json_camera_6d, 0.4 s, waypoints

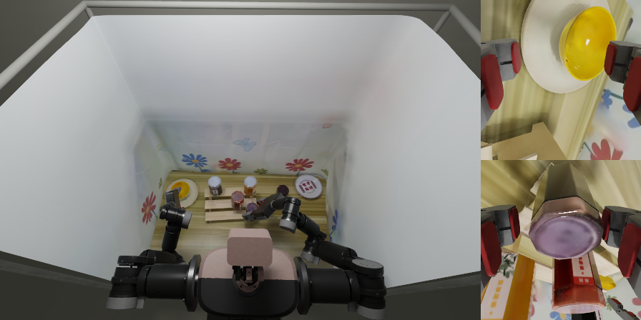R 67 283 1259, -35 28 89, -70 55 -45, 105. L -363 237 1336, -11 5 99, -16 -99 3, 106. Camera 1314, 0 -57 -82
{"right": {"position": [0.067, 0.283, 1.259], "rotation": [0.620, 0.785, -0.002, -0.700, 0.552, -0.453], "gripper": 0.105}, "left": {"position": [-0.363, 0.237, 1.336], "rotation": [-0.981, 0.156, -0.115, -0.161, -0.986, 0.033], "gripper": 0.106}}

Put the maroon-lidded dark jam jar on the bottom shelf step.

{"right": {"position": [0.086, 0.243, 1.186], "rotation": [0.565, 0.825, -0.002, -0.752, 0.514, -0.412], "gripper": 0.106}, "left": {"position": [-0.363, 0.237, 1.336], "rotation": [-0.981, 0.156, -0.116, -0.161, -0.986, 0.033], "gripper": 0.106}}
